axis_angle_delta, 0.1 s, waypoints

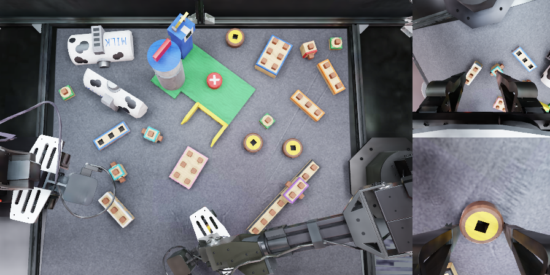R -136 -32 18, 2 1 -100, 85 53 2, 53. L -11 294 183, -13 2 -99, 97 -21 -13, 53. Camera 2 -9 844, 12 0 -99, 0 -100 0

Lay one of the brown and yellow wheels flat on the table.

right position: -0.2 0.2 2.7; rotation: 0.93 0.32 0.18 0.8; gripper: 5.4
left position: 0.0 -1.1 -1.7; rotation: -0.05 0.68 -0.73 13.8; gripper: 5.4
